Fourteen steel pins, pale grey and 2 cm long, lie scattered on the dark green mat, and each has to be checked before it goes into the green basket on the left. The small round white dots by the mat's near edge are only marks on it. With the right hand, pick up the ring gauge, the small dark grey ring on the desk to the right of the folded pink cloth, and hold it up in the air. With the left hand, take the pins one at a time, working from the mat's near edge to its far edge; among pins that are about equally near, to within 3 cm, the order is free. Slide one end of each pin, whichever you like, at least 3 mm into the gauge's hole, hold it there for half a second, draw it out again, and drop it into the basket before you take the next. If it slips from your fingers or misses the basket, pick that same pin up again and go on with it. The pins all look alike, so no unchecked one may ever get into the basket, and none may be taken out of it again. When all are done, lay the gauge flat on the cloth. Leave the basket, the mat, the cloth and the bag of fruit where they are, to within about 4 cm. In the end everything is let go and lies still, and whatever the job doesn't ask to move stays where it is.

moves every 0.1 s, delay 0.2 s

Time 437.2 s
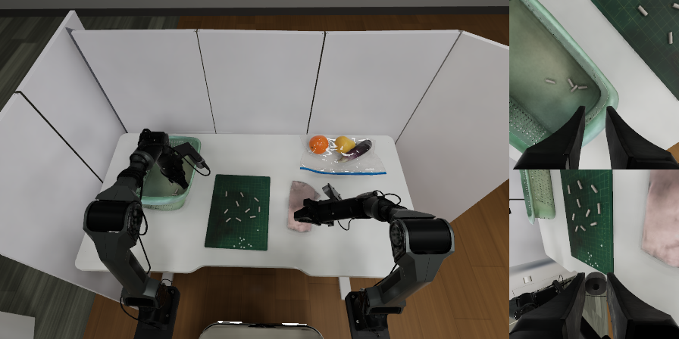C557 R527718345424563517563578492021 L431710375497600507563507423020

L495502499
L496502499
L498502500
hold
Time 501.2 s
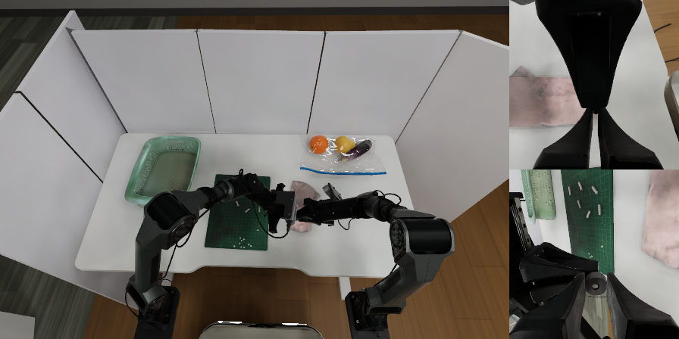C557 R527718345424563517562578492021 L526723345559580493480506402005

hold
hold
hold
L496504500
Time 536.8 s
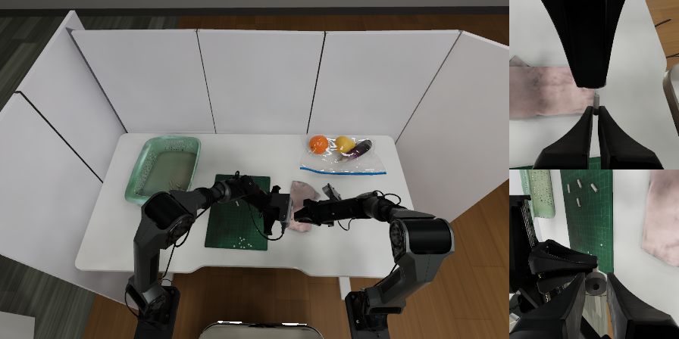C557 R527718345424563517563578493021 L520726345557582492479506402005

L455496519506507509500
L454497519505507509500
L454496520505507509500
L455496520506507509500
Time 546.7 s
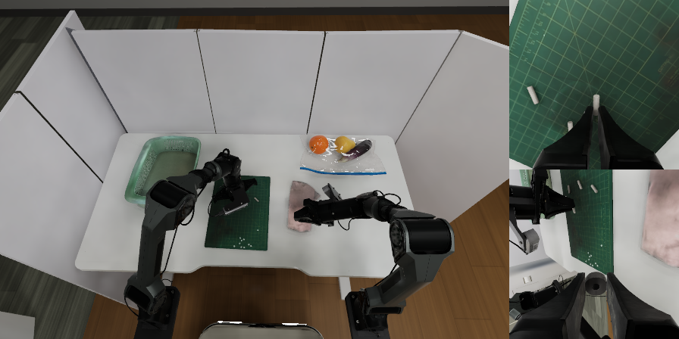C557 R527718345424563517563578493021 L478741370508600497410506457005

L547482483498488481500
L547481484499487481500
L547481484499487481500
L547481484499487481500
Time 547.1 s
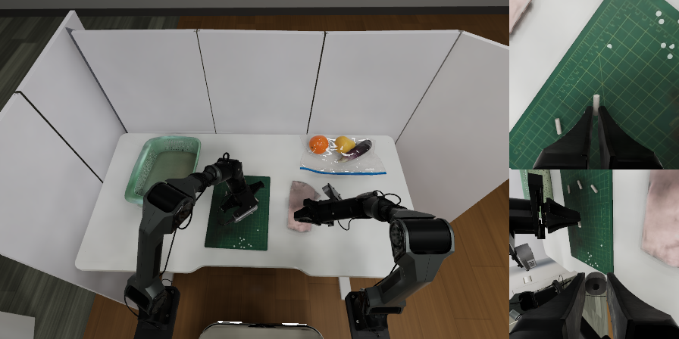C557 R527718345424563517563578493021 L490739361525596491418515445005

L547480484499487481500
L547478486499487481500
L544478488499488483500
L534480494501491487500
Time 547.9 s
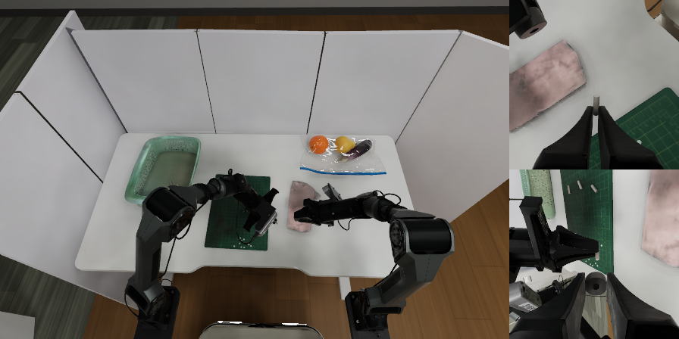C557 R527718345424563517563578493021 L512734348553584490440529425005

L520480504503497494500
L521479504504498496500
L521478505504498496500
L520478506504498497500
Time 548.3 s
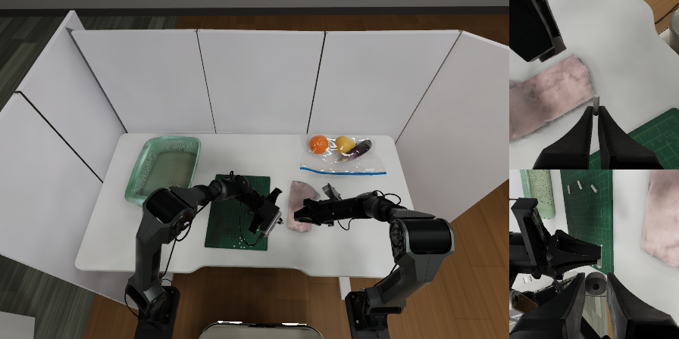C557 R527718345424563517563578493021 L516732346558581490445530422005

L515481507504498497500
L512483507504499497500
L510485506504499497500
L509485506504499497500
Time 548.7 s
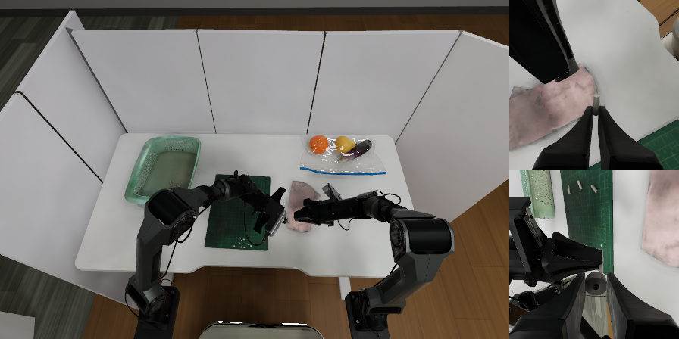C557 R527718345424563517563578492021 L519729346558581491446530422005

L509486506504499497500
L509486506504499497500
L507488505504499498500
L504491505503499498500
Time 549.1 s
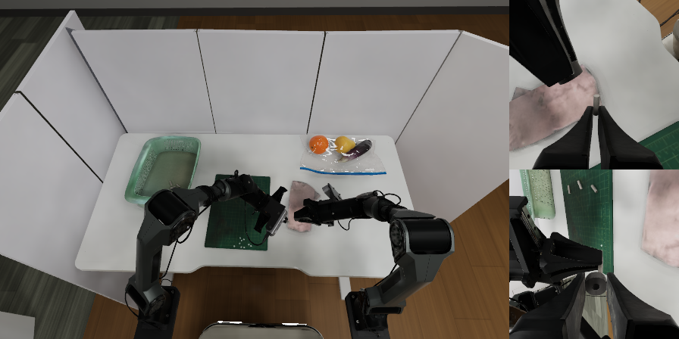C557 R527718345424563517563578492021 L520728346559580492446531422005

L502496503
L501499502
hold
hold
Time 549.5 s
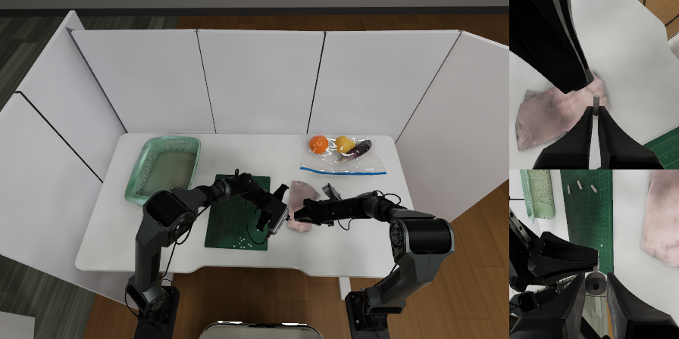C557 R527718345424563517563578492021 L522726347560580494447534422005

hold
hold
L504496499
L508493498
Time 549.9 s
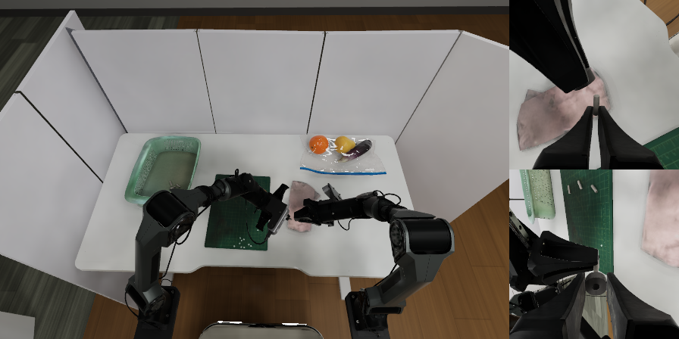C557 R527718345424563517563578492021 L522726348560579494447535423005

L509493498
L507494497
L504497497
L503498497
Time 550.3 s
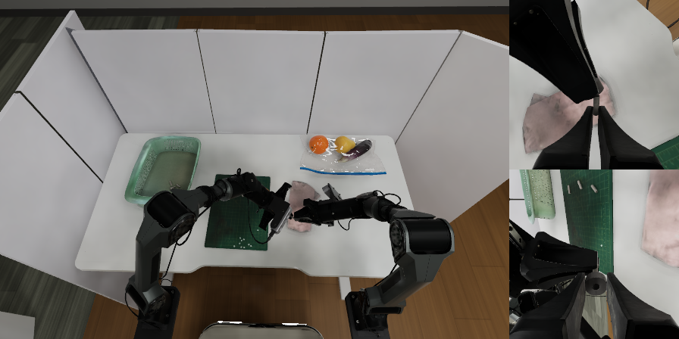C557 R527718345424563517563578492021 L524724348562579495448536423005

L504498497
L504497498
L504498498
L503498498
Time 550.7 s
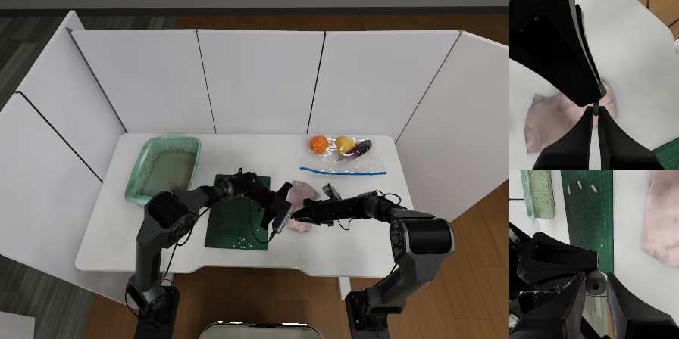C557 R527718345424563517562578493021 L525723348561579496448536423005

L503499499
L503499500
L503499501
L503498502
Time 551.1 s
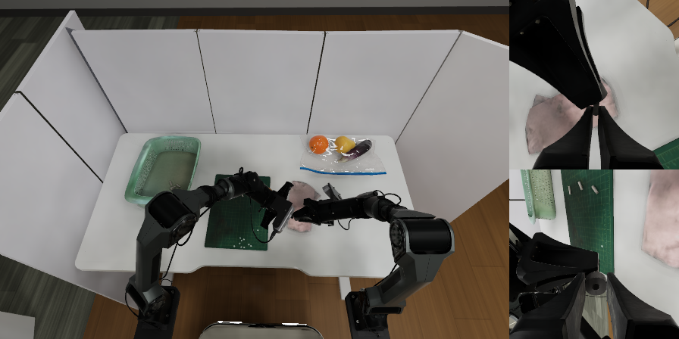C557 R527718345424563517562578492021 L525723348561579495447536423005

L502499502496497500500
L501499501494495501500
L500499500490489501500
L500499498487484502500
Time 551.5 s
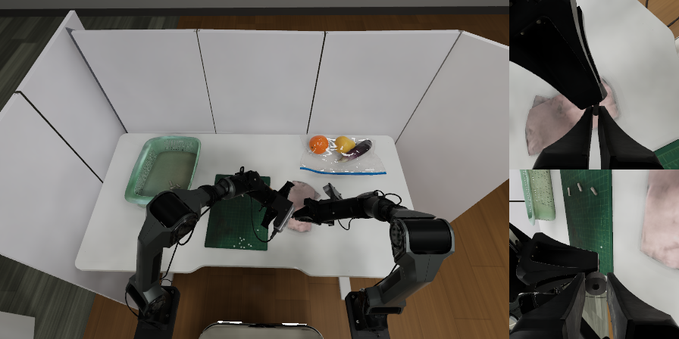C557 R527718346424563518563578492021 L526723348560580495447535422005

L499500497484481502500
L499499495483479502500
R499499498 L499499493483479502500
R499499498 L499499491483478502500
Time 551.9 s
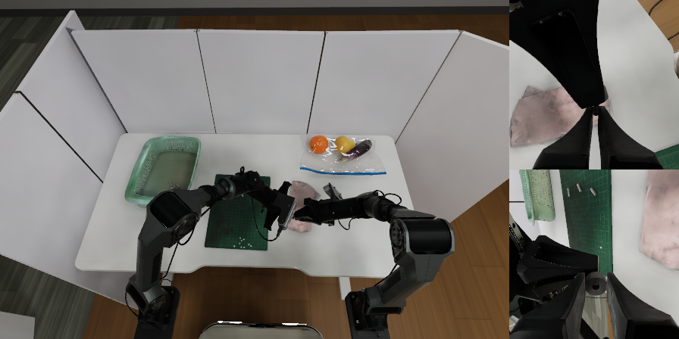C557 R527718346424563518563577492021 L526723347559580493460522411005

L499499493488485501500
L499500495493492501500
L499501497496497501500
L498501497
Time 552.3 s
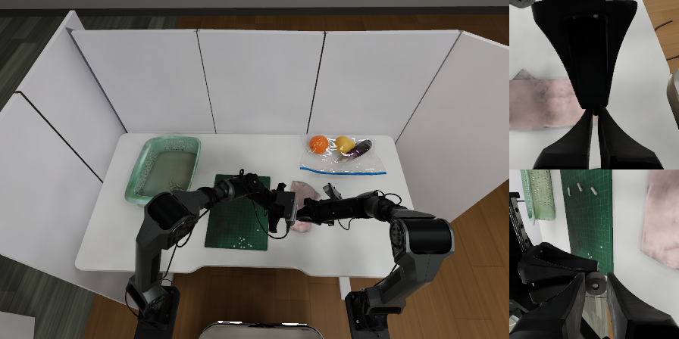C557 R527718346424563518563578492021 L526722345559580493479508403005

L498501497
L498501497
L498501497
L498501498
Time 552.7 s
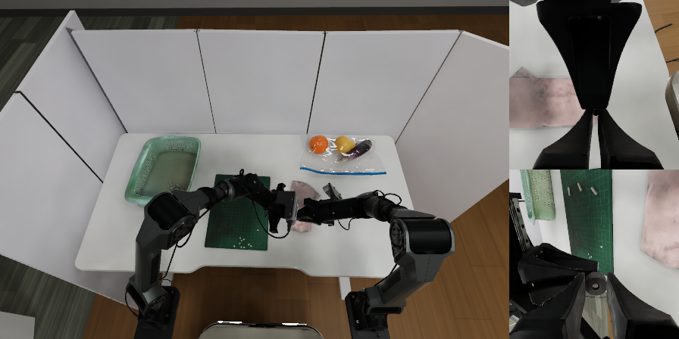C557 R527718346424563518563578492021 L526722345559580493480506402005

L499501498
hold
hold
hold
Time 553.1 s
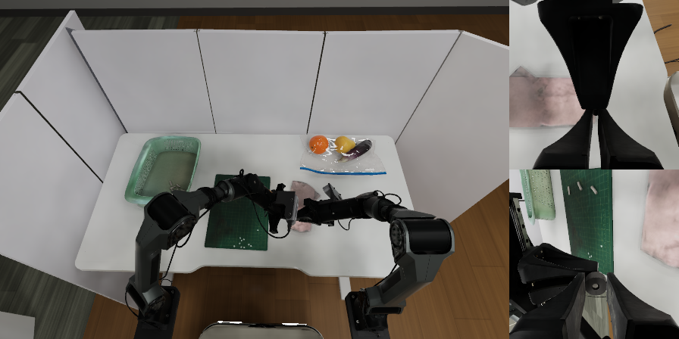C557 R527718345424563517563578492021 L526722345559580493481505402005

L496504500
L492506501
L481511504501501501500
R501500502 L471515508502502502500
R501500503 L464510511503503504500
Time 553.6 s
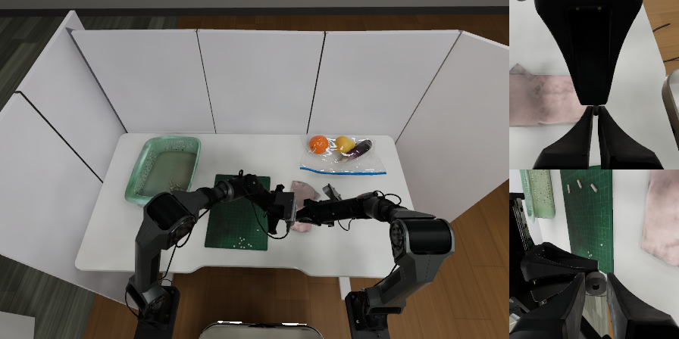C557 R527718345424563517562578492021 L524724344558581492480505402005

R501500502 L459503515504504506500
R501500502 L457497516504505507500
L455497515505506508500
L455498514504507509500
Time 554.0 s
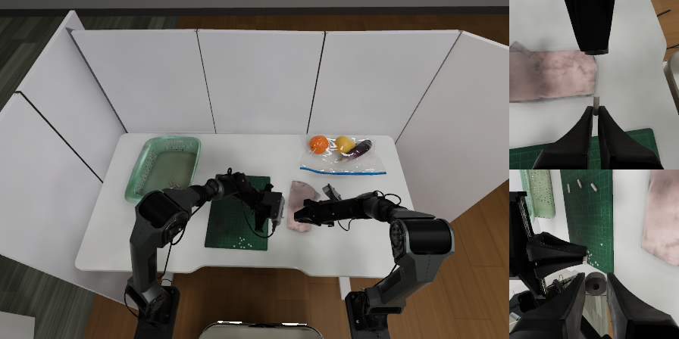C557 R527718345424563517563578492021 L513726347554584492476507403005

L455499514504507509500
L455498514504507509500
L455497515505507509500
L456496516505506509500
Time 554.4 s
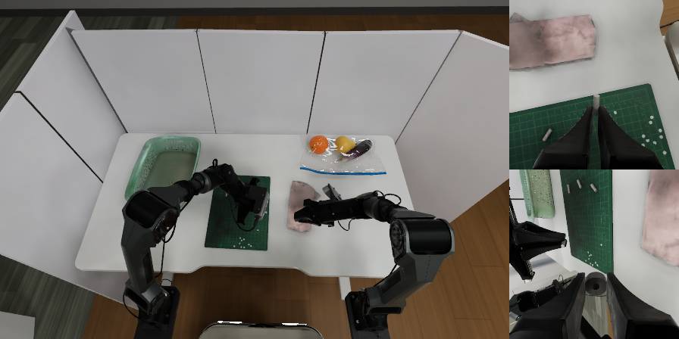C557 R527718345424563517563578492021 L498725352546589493469508405005

L456496516505506508500
L456495517505506508500
L456494517505507508500
L456494518505507508500
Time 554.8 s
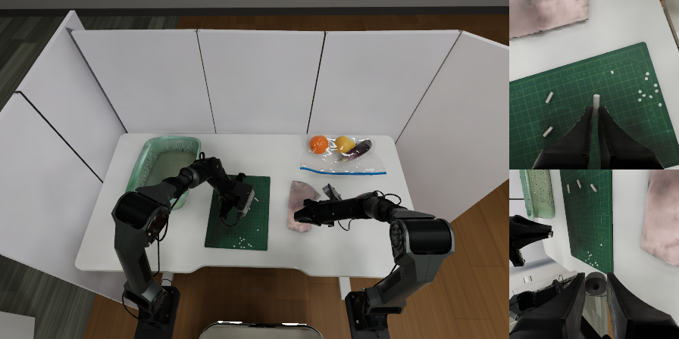C557 R527718345424563517563578492021 L484723356536593494462508408005

L456494517505507508500
L456495517505507508500
L456495517505507508500
L455495517505507509500
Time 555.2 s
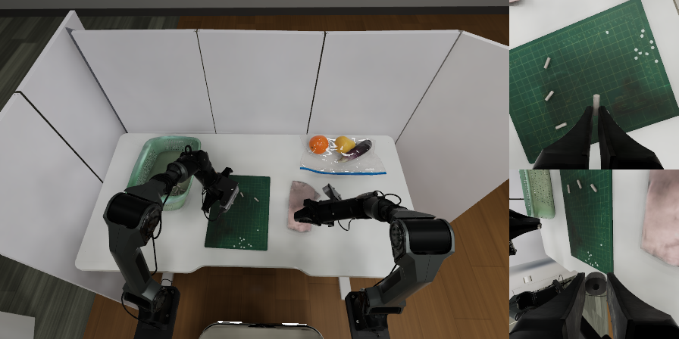C557 R527718345424563517563578492021 L470722361527596496455509411005

L455495517505507509500
L455495517505507509500
L455496517505507508500
L455497517504507508500
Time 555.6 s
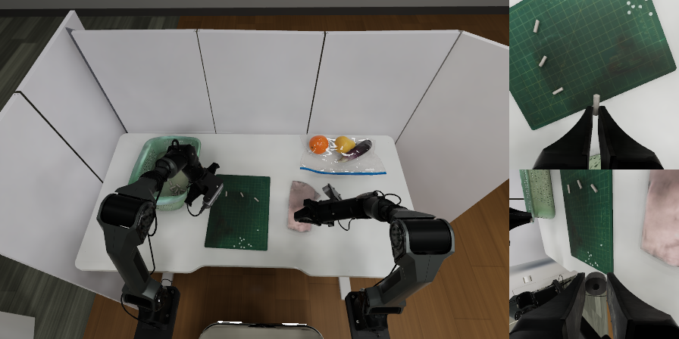C557 R527718345424563517563578492021 L455720366518598499448508415005

L454498517505507508500
L454499516504507509500
L454500516504507509500
L454501517504507509500
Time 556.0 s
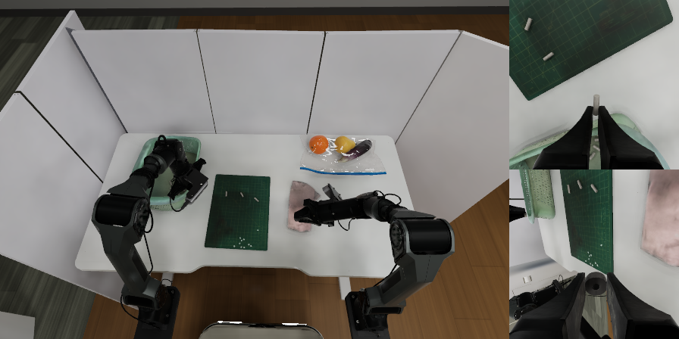C557 R527718345424563517563578492021 L441719371509600502442507419005

L454502516504507509500
L454504516503505506500
L454504517502503504500
L460504516501502502500
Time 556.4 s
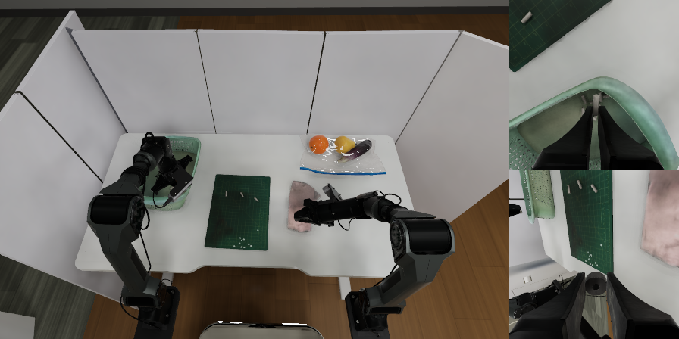C557 R527718345424563517563578492021 L426718375500600506436505423005

L467504514
L480504508
L490504504
L503499502500501500516
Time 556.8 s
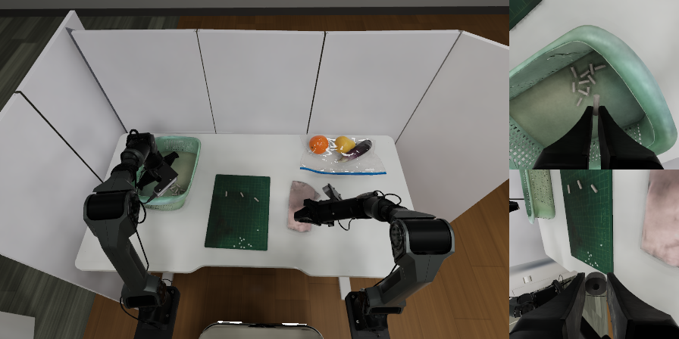C557 R527718345424563517563578492021 L414718379498600509435506424005

L511495502501501500516
L523487503502501500510
L532480503503501500500
L523484502
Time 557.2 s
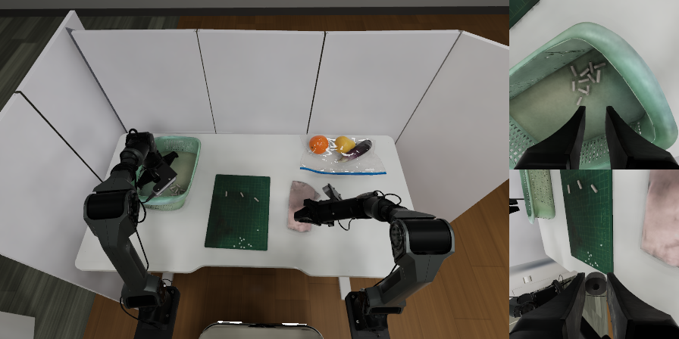C557 R527718345424563517563578492021 L416717380498600509435506425019

L511491502
L501497503
L499499503
L499499503
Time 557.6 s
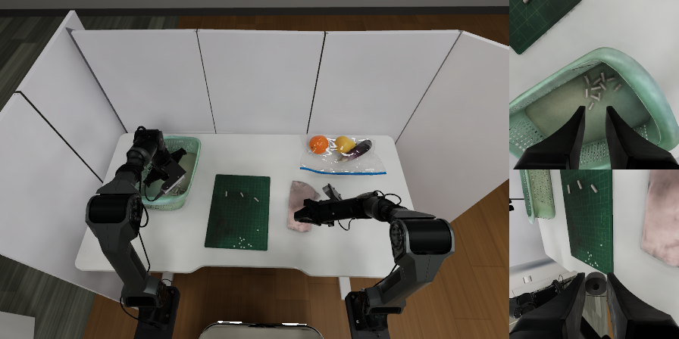C557 R527718345424563517563578492021 L423713379499599510434507425020

L499500503
hold
hold
L500502500
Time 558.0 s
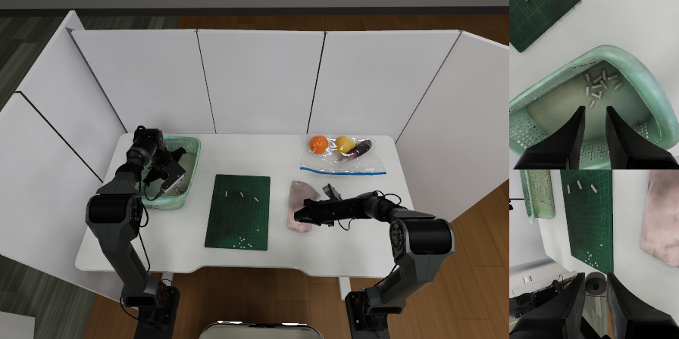C557 R527718345424563517563578492021 L422712380499599511434508425020

L500502500
L500502500
hold
hold
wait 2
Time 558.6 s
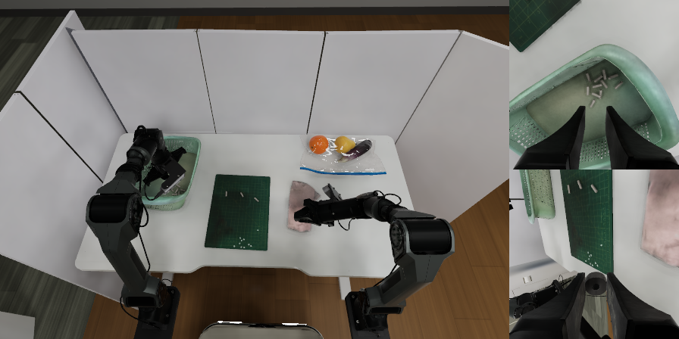C557 R527718345424563517563578492021 L422713380498599511434507425020

hold
L507503503
L526510510499501500500
L555521519498503499500
L584533522497505499500
L607544517497506499500
L620551505497506500500
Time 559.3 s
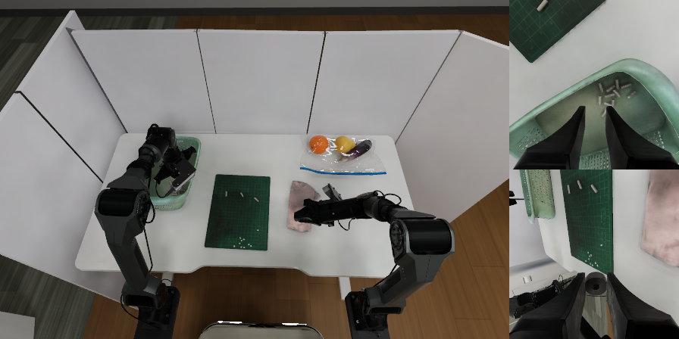C557 R527718345424563517563578492021 L433717384499600509432506427020

L623554492497506500500
L613551481498505500500
L592543477499504500500
L561528482
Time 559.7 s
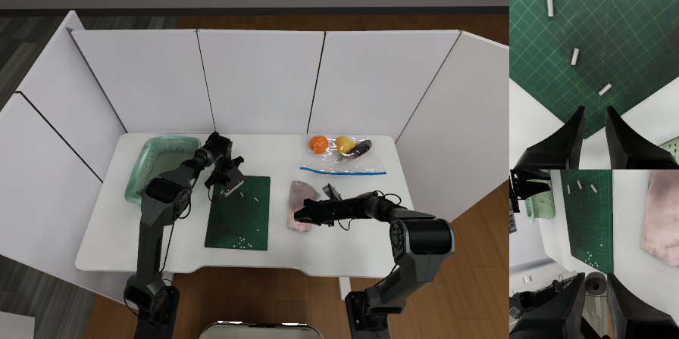C557 R527718345424563517563578492021 L472735384498600504426501433020

L530513492
L511502500
L502498505
L500498506
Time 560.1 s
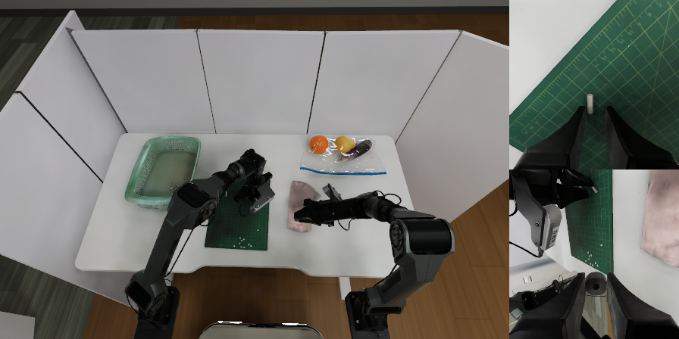C557 R527718345424563517563578492021 L492745376497600502423499436020

L500498505
L500498505
L500498504
L500499503
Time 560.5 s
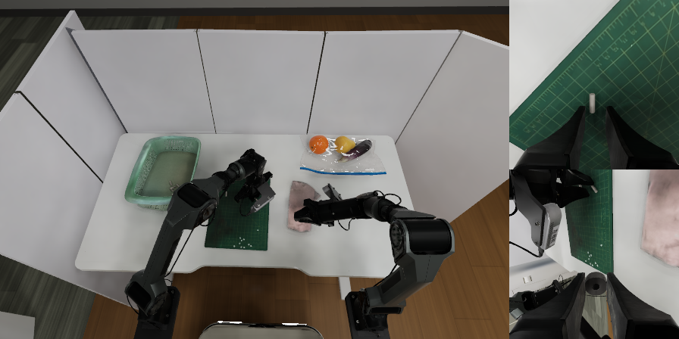C557 R527718345424563517563578492021 L492745377497600503424500435020

L500499502
hold
hold
hold
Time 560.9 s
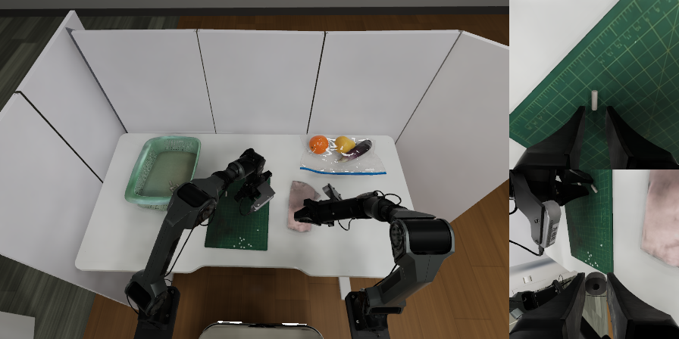C557 R527718345424563517563578492021 L492745378498600503424501435020

L501502500
L501505500500498500500
L501508500
L501508499500498500500
L500507498
L499505498
L499505496
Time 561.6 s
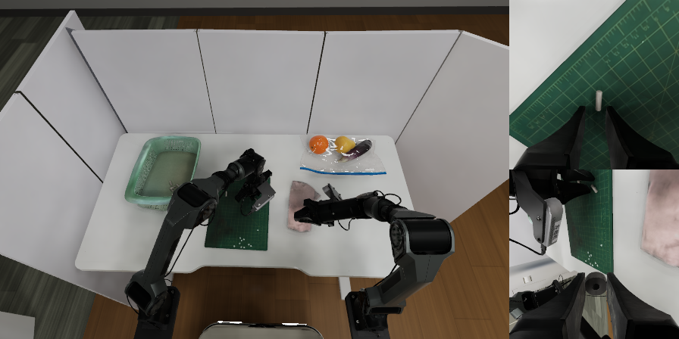C557 R527718345424563517563578492021 L493745379499600505425502433020

L498505496
L498505496
L498505496
L499504497
L500503498
hold
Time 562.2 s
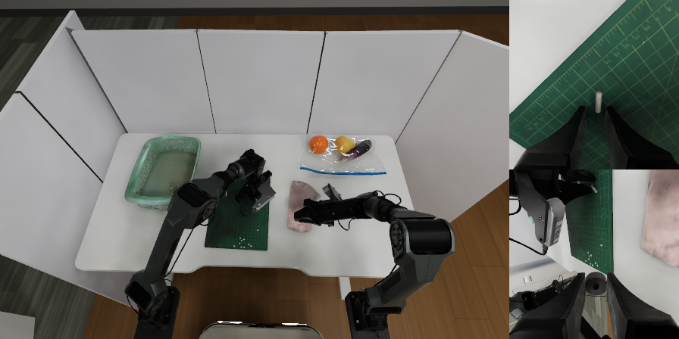C557 R527718345424563517563578492021 L492746378499600504426502433020

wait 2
L500500499499500500494
L500500499500500500494
L500500499500500500490
L500500499499500500492
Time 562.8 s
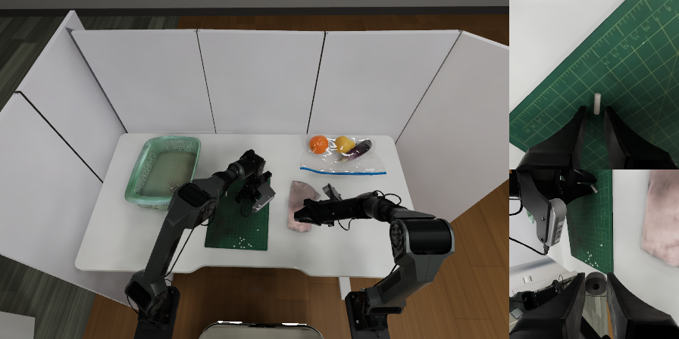C557 R527718345424563517563578492021 L492747378498600504426501433016

L500500499499500501494
L500500499499500501495
hold
hold
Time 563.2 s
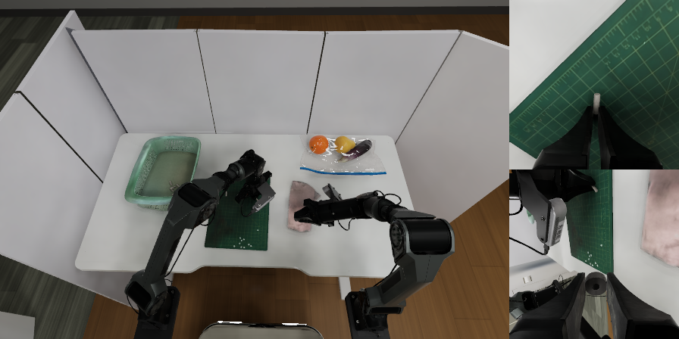C557 R527718345424563517563578492021 L492747378498600504426502433005

L500500499500500500504
L502487498499499497500
L503474496499499494500
L510470486498498488500
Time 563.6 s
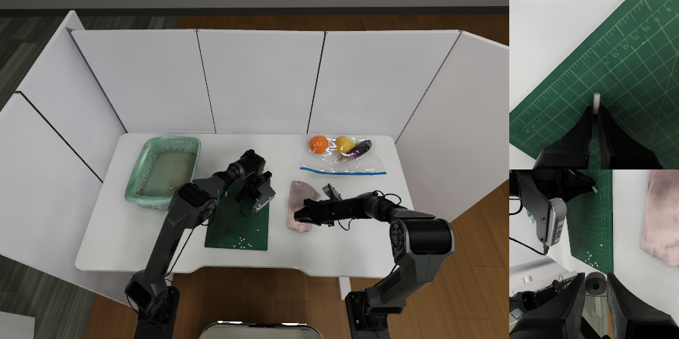C557 R527718345424563517563578492021 L492747378498600503426501433005

L516469480498497483500
L522476475498497480500
L525482474498496478500
L527484474499496478500
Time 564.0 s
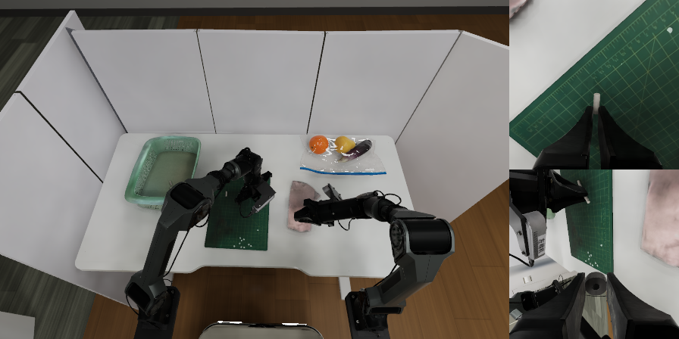C557 R527718345424563517563578492021 L495740371507600498428504431005

L528484473499496478500
L528484473500496478500
L529483472500496478500
L530482474500496478500
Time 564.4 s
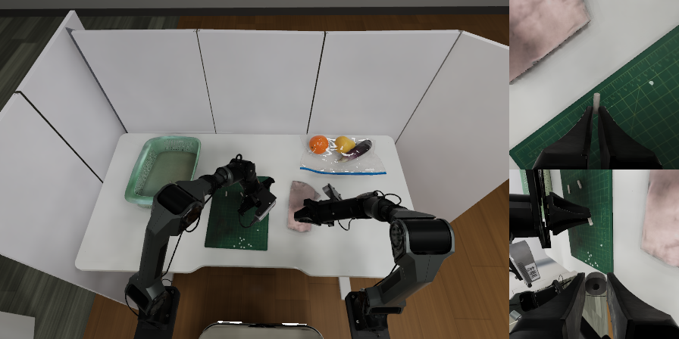C557 R527718345424563517563578492021 L503737359531595494434517427005

L530481478500496479500
L523483487501497484500
L522481493501497486500
L523479495501496486500
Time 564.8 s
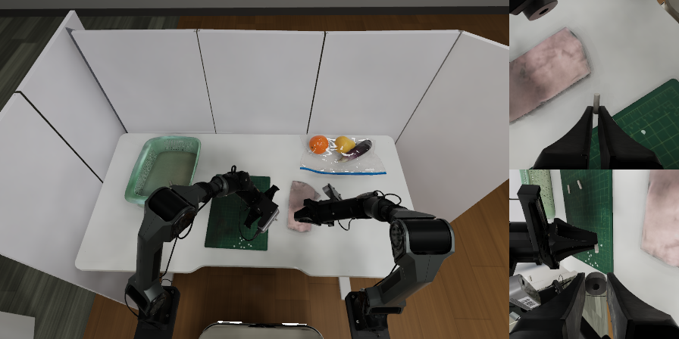C557 R527718345424563517563578492021 L511734350548587492440526425005

L523479497501497489500
L521480499502497493500
L516482502502498496500
L514482505503498497500
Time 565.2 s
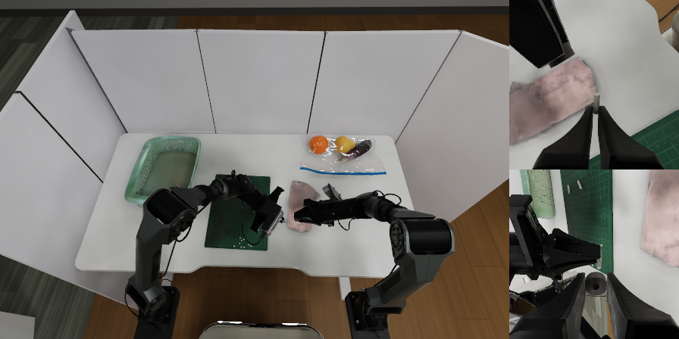C557 R527718345424563517563578492021 L518730346558581491445531423005

L509485507503498498500
L505488506503498498500
L503490505502498498500
L503491505502499498500
